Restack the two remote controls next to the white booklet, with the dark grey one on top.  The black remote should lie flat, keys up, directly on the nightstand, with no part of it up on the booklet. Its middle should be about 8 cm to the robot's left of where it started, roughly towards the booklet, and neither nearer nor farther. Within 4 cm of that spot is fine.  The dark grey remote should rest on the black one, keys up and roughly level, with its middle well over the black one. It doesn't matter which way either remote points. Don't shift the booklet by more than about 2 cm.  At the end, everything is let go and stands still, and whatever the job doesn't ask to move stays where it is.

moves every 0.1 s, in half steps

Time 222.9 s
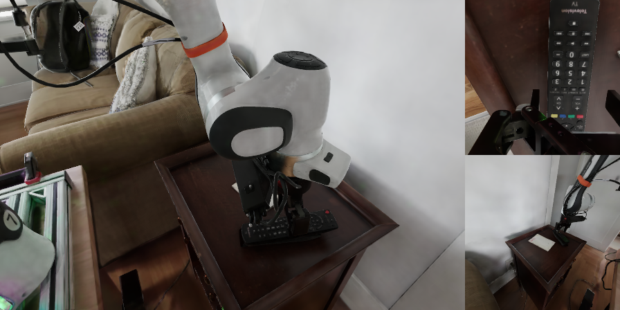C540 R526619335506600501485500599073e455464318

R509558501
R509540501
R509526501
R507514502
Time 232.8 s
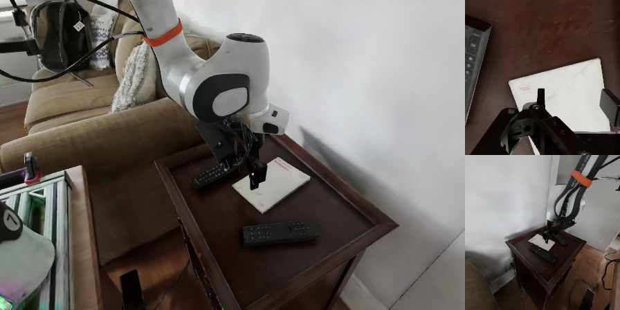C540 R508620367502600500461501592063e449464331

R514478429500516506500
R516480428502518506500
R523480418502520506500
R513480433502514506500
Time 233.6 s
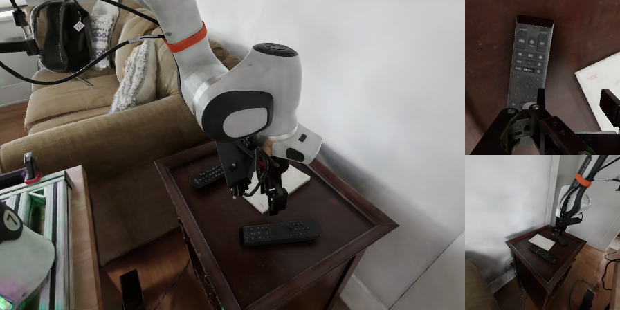C540 R518619347503600499481501598063e452463324

R516482449502512506500
R510482459502510508500
R507484469502508508500
R504486474502506508500
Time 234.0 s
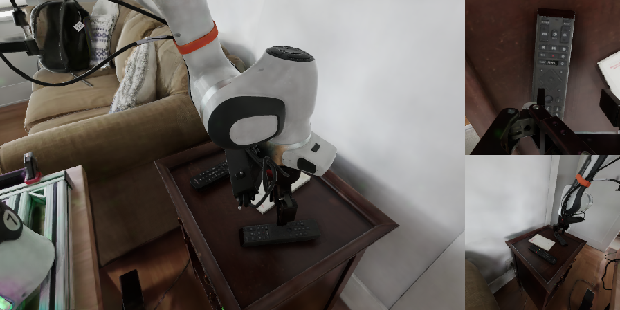C540 R522618341503600499488501599063e453463321

R502486479502504506500
R500488481502504506500
R499490482502504506500
R499490482502504508500
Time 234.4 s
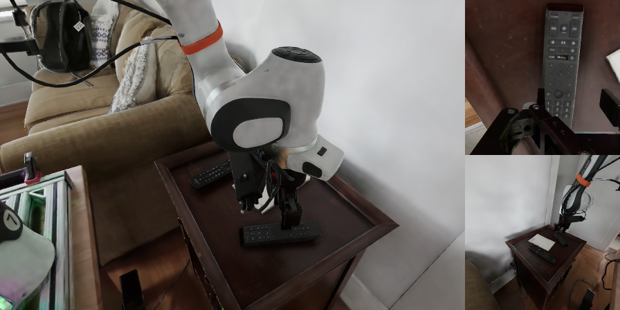C540 R524618338503600499490501600063e453463320

R499490482502504508500
R498492486502502508500
R495492491502502506500
R491494497504500505500
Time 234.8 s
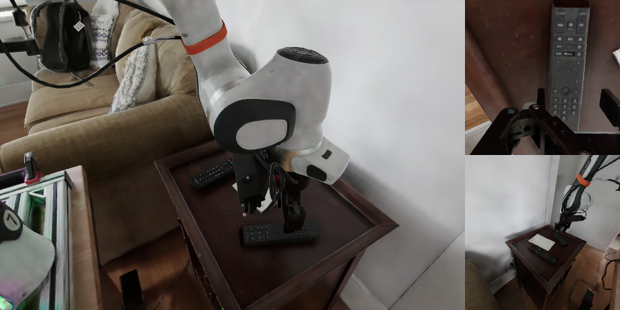C540 R525617336503600499492502600063e454463319

R489494499504500507500
R489494499504498507500
R489494499502498506500
R490494501
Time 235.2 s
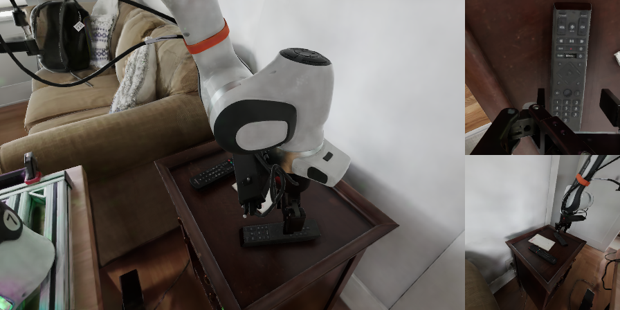C540 R525617335501600499492501600063e454463319

R493492504
R495492504
R497492503
R498494501
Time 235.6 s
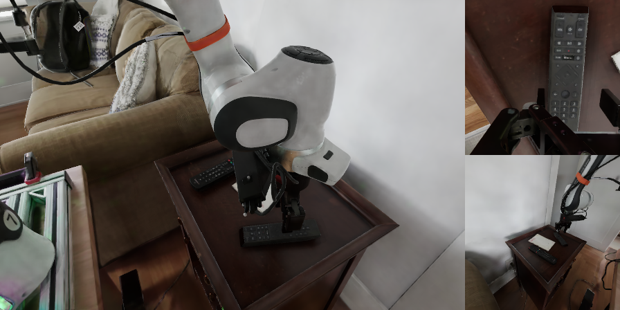C540 R524617336500600500492500600063e453463319

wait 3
R496502499
R496502499
R496502499
hold
hold
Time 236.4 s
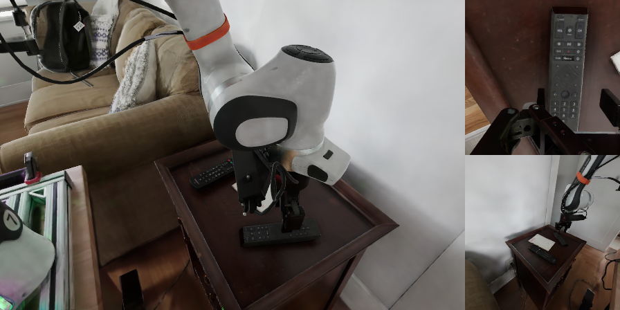C540 R524616336500600500492500600063e453463319

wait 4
R501524502
R501548502502502499500
R501568502
R505584503
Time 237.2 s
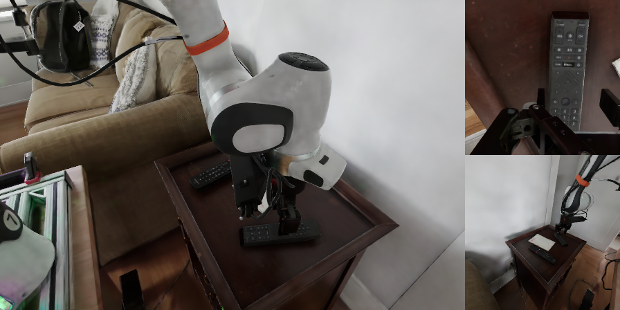C540 R522620336499600500492500600063e455464319

R509582501
R514572504
R520556504
R523542506
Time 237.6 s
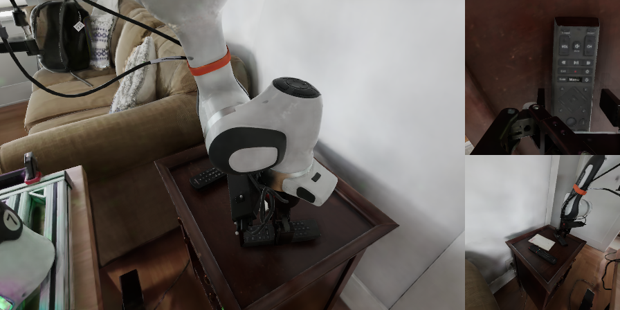C540 R521628335499600500492500600063e459469320

R523532506
R523526506
R520522504
R518520505
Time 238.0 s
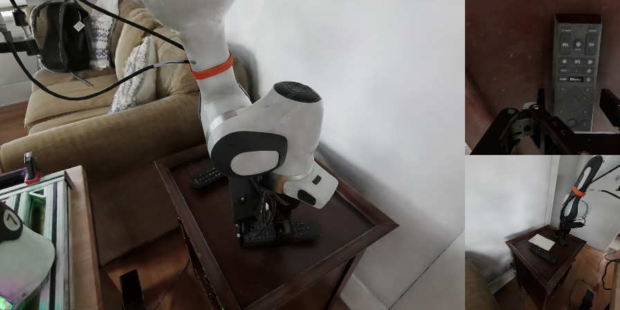C540 R521629335499600500493500600063e461470320

R518520505
R518520505
R516518504499500498460
R511514501499500498460
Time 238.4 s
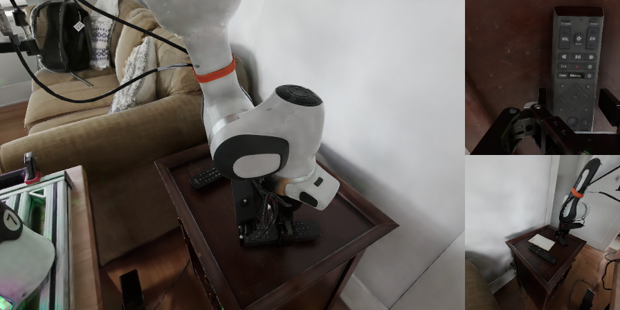C540 R523631336500600500493500600056e462472321

R506508500500500500460
R502502499500500500460
R500500500500500500460
R500500500500500500460
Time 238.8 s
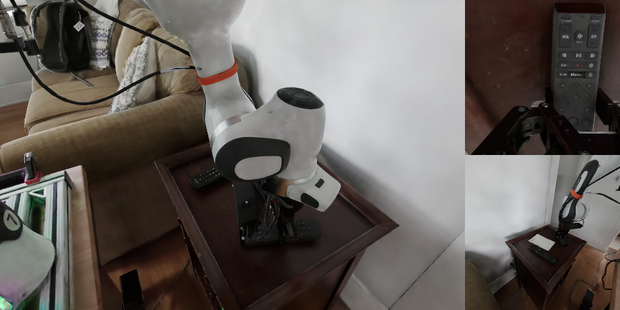C540 R524632336500600500493500600048e462473321

R500500500500500500460
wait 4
R500484500
R498470501
R498442499
R498416499
R493420498
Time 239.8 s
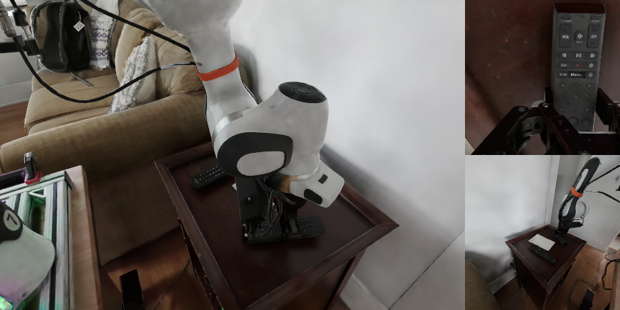C540 R526628337502600501493499600048e461471321

R486434496
R477452492
R472468490
R472476490
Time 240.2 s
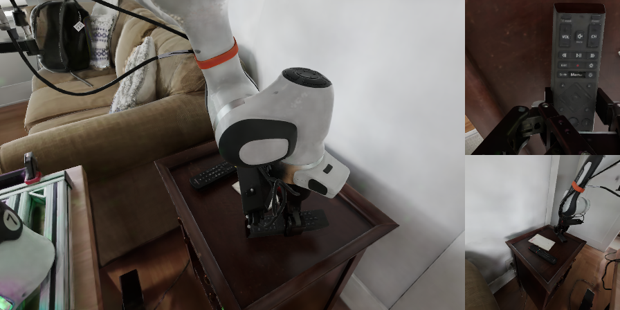C540 R526624337502600501493499600048e459468320

R474476491
R481474491
R488478493
R494486495
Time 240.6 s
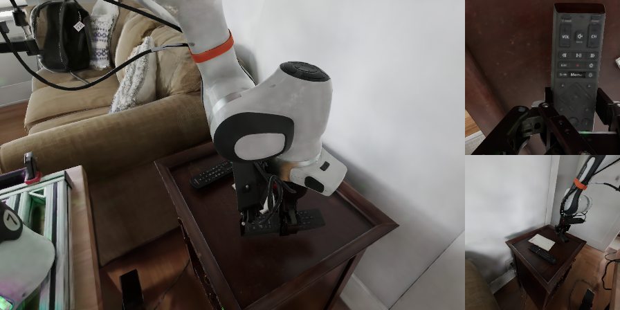C540 R524621336500600501493499600048e456466319

R498494499
hold
R502506501
R504508501
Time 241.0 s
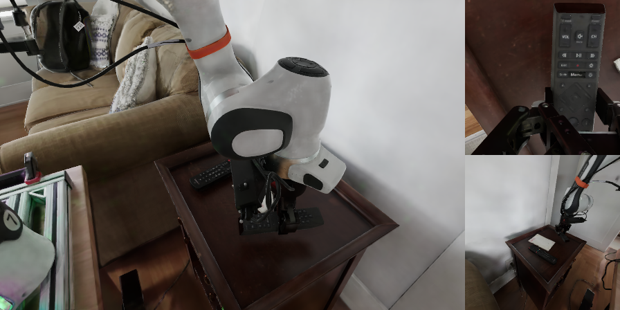C540 R523620336500600501493499600048e455465319

R504506501
R504506501
R504506501
R504506501
R504506501
R506506500
R506506500
R507504502
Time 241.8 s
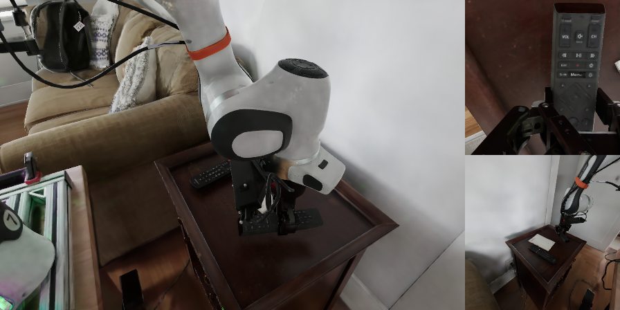C540 R523621336500600500493500600048e456465319

R507502502
R507502502
R504500501
hold
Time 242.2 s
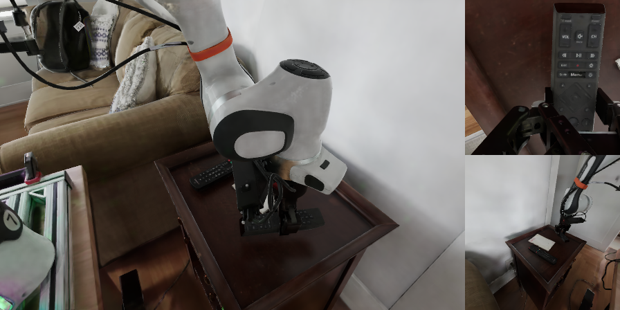C540 R523621336500600500492500600048e456466319

hold
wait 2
R487500519500494500490
R476498539500488500490
R461498562500480500490
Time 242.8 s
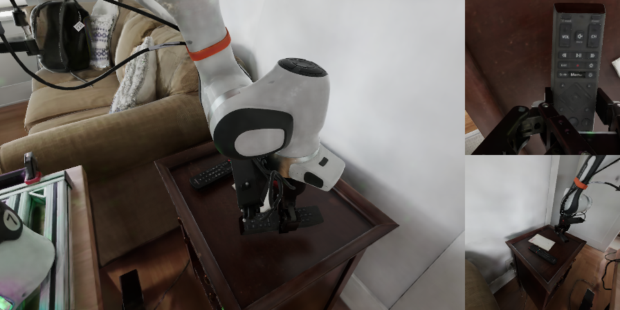C540 R523621338500600500489500599048e456466321

R447498579500474500490
R438496586501472502490
R435494587501472502490
R435492583502472499490
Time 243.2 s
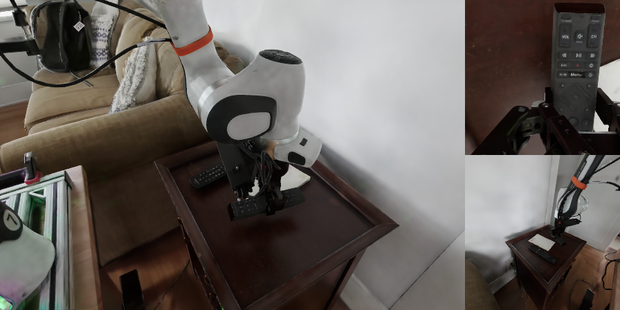C540 R516622351499600499475501597048e454466326

R437488580502472499490
R436488578502472499490
R436486578502472499490
R437484580502472499490
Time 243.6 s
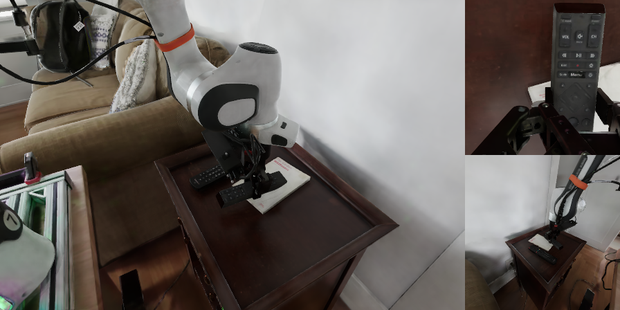C540 R508623364498600499460501592048e451466331

R435484581502472499490
R435484581502472499490
R440486571502476501490
R443488566501476502490
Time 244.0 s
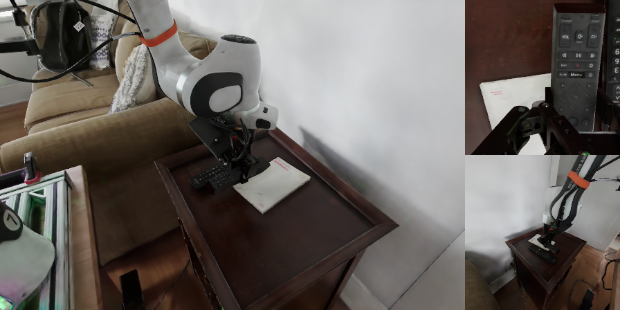C540 R500623376499600499448500585048e449465335

R449490559501478502490
R457490551501482502490
R463494545501488502490
R469496537501494502490
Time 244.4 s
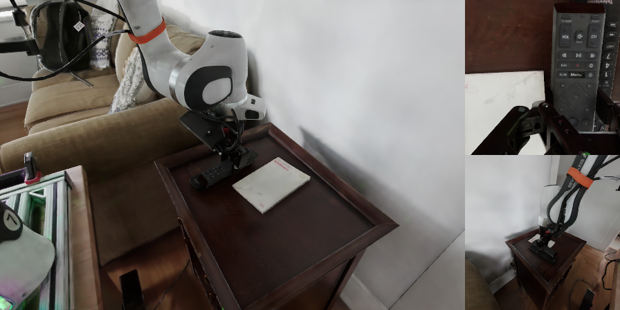C540 R494623384499600499441500580048e447465338

R476498530
R479500525
R484504522
R486510517
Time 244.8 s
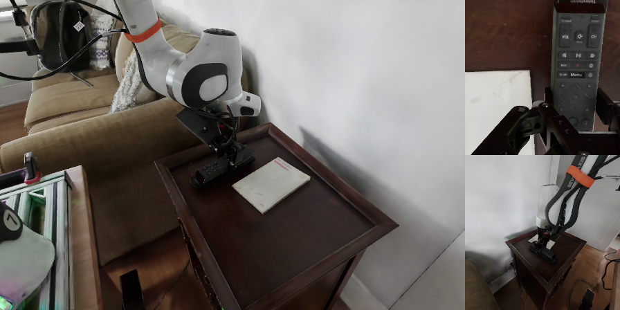C540 R492623387499600499440500580048e446466340

R488514514
R491516511
R495514510
R497512509
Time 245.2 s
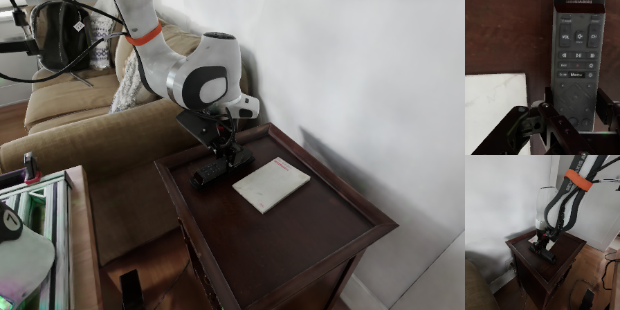C540 R491625388498600498440500580048e446467341

R496508507
R496506507
R498504507
R498504507502500499521
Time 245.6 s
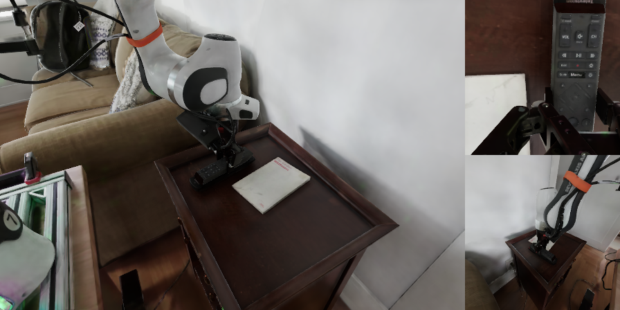C540 R491625388498600498440500580048e447468341

R498504507502500499521
R496504507502500499521
R495504506500500500514
R495504506500500500506
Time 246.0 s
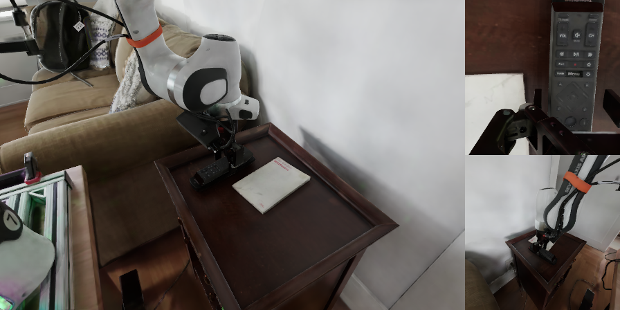C540 R491626389498600499440500580068e447468341

R497502503
hold
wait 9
R497470497501500498500
R493442492
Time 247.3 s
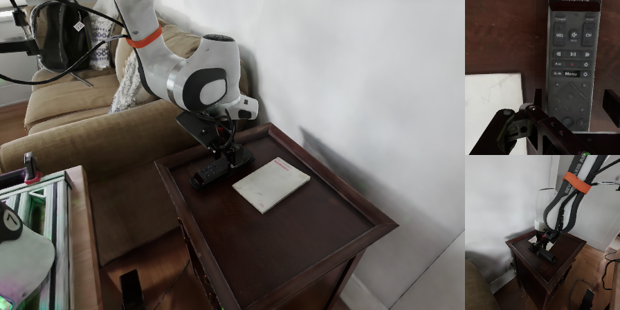C540 R491625389498600499440500580068e447468342

R491470490
R485506486501498498500
R480518483
R483534484
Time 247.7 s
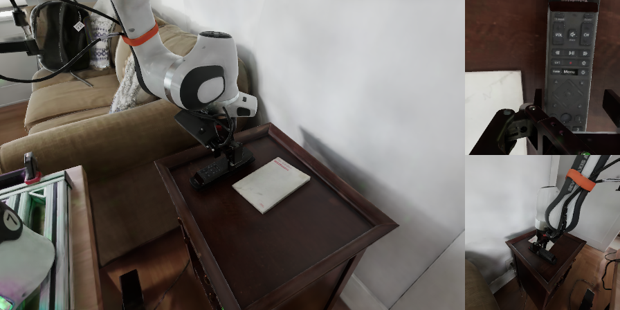C540 R490625389500600500439500580068e446467341

R490540488
R495534491
R498528492
R501518496
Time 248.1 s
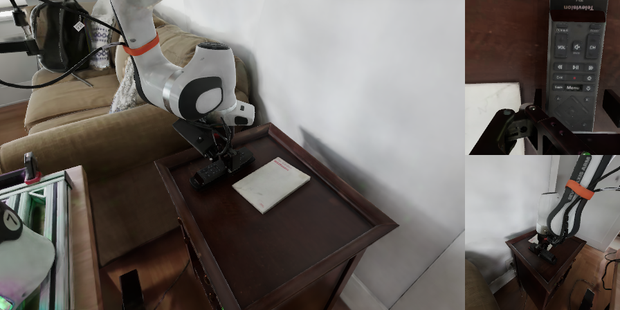C540 R489629388499600500439499580068e448469342

R502510499
R504506501
R504502501
R504502499
hold
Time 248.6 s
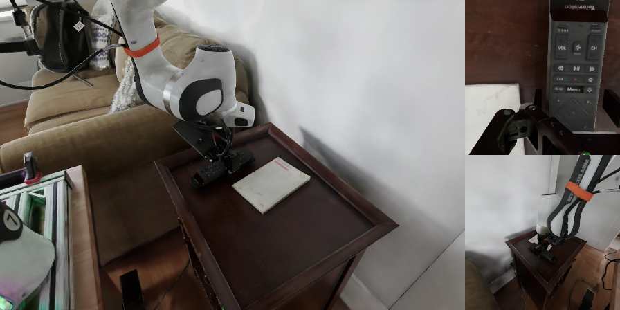C540 R489630388499600500439499580068e448470343

R502502499499500498460
R502502499499500498460
R500502500500500500460
R500502500500500500460
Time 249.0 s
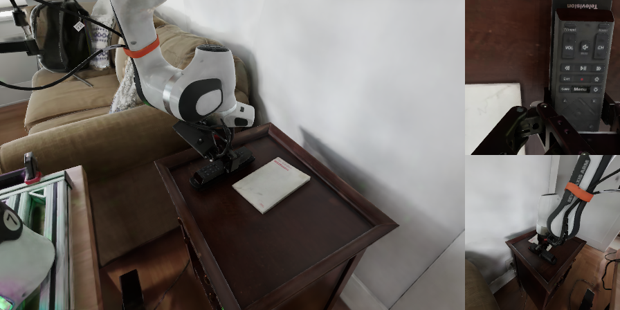C540 R489630388500600500439500580050e448470343

R500502500500500500460
R500502500500500500460
R500502500500500500460
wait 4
R500490500
R500478500
R500454500
R500432500
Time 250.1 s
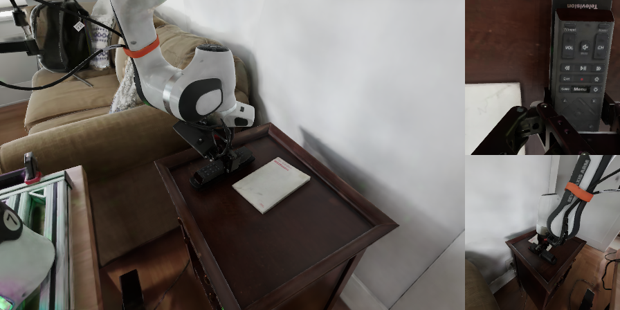C540 R489629388500600500439500580050e448470343

R499432498
R494440495
R489452491
R484462488
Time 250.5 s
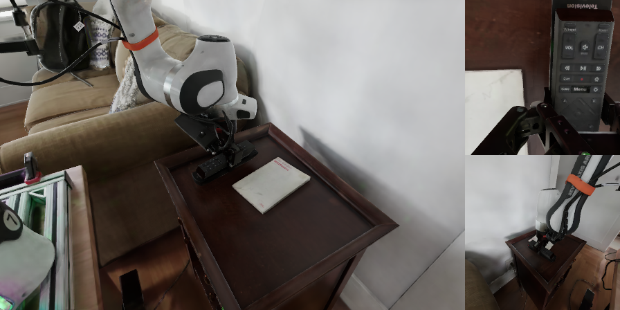C540 R491626389502600501439500580050e446467342

R481466487
R484468488
R487468491
R493472496
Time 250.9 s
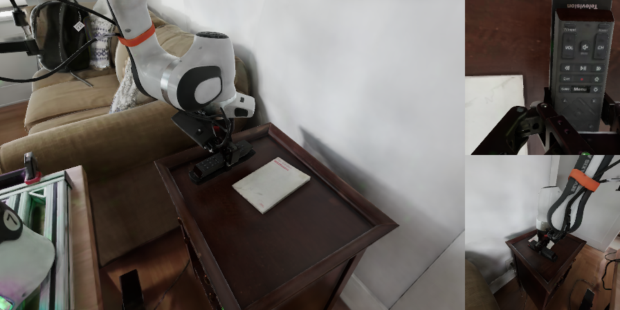C540 R489623388500600500439501579050e445466341

R498480499
R500490500
hold
R502506501
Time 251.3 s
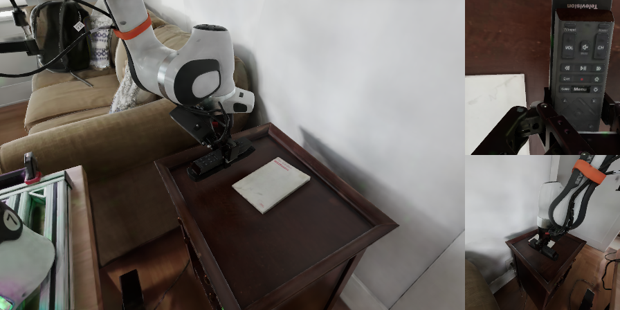C540 R489620387500600500440500580050e443463339

R503508503
R503508503
R503508503
R503508503
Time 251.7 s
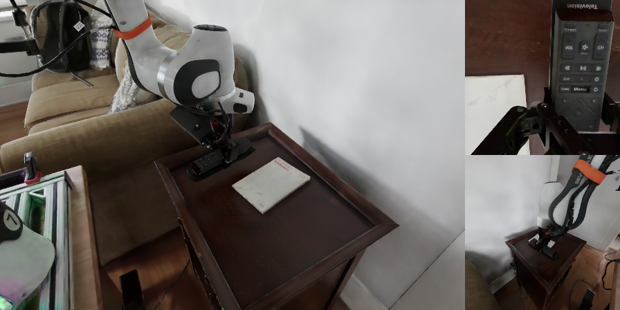C540 R489620387500600500440500580050e443463339

R503508503
R503508503
R504506505
R506504506
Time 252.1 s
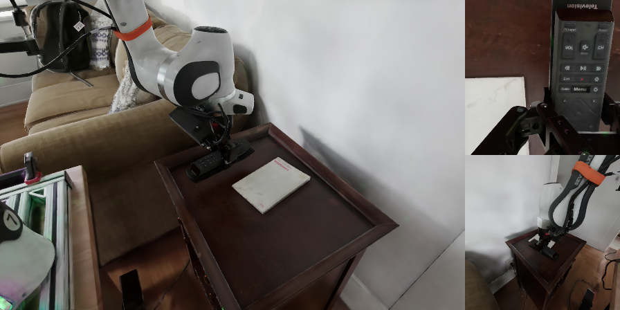C540 R488621387500600500439500580050e444464339

R506502506
R506502506
R503500503
hold
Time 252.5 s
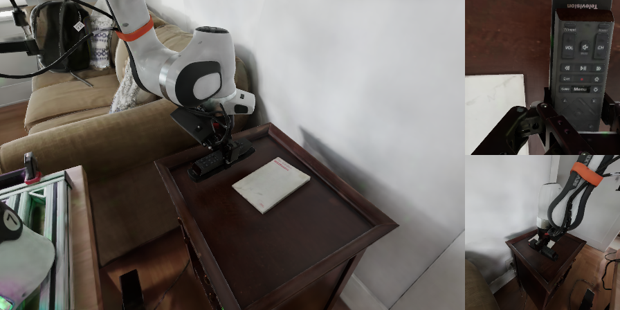C540 R489621388500600500439500580050e444464339

hold
hold
R517500480
R534500460
R551500441
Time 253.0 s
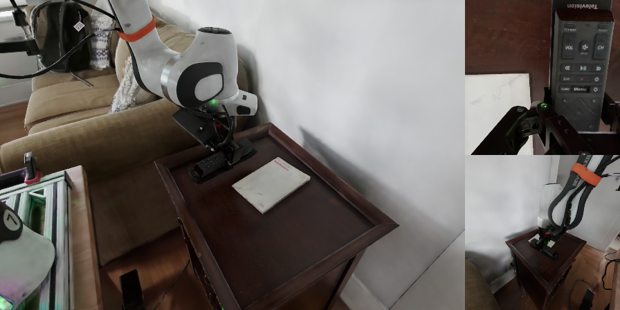C540 R491621385500600500439500579050e445464338

R563500426500498500490
R566500421
R549500441
R546500444
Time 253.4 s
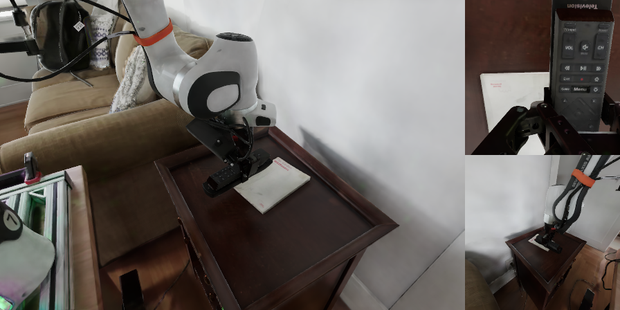C540 R501621374500600500439500579050e449464332

R546500446
R552500438500496500490
R543502449
R546502444
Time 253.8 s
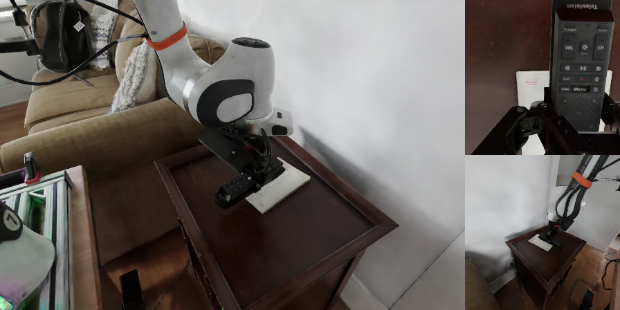C540 R509621365501600500438500579050e452465328

R548504444
R553504436
R541504450
R542506447499496502490
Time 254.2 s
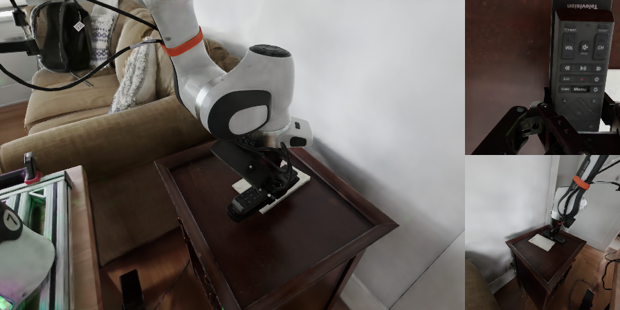C540 R516622356502600501438501578050e455466324

R544506445
R538506453
R533518458
R527528465
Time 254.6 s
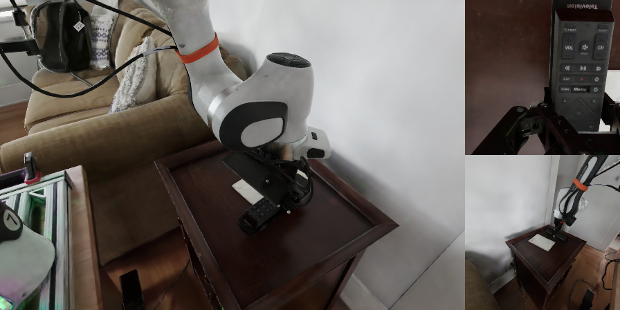C540 R523623348502600501437501578050e458468320

R514538479
R507542489
R503534497
R502524501
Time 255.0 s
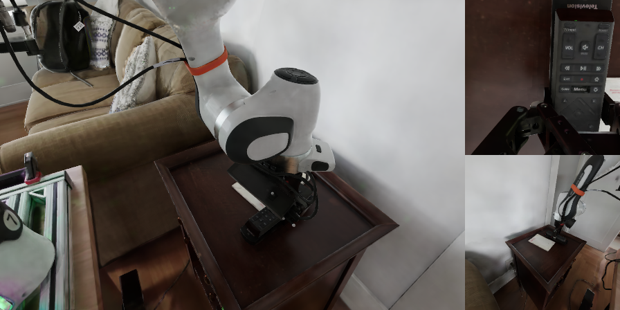C540 R523628346500600500437500578050e462471320

R504514501
R504508501
R504506501
R504504499
